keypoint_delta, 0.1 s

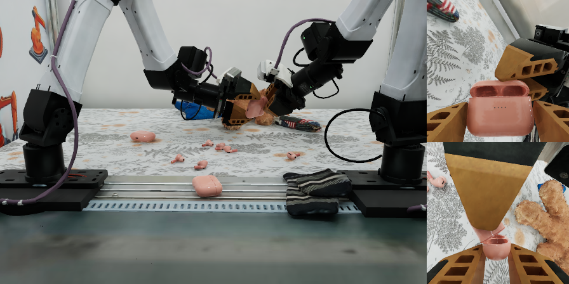R 134 165 917, -68 57 46, 6 -58 81, 19. L 95 168 913, 97 25 -8, 16 -81 -56, 60. Camera 263, 0 27 96, 100 0 0

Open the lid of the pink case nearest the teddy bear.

R501495496497477528507483517 L499495495503493526507474519
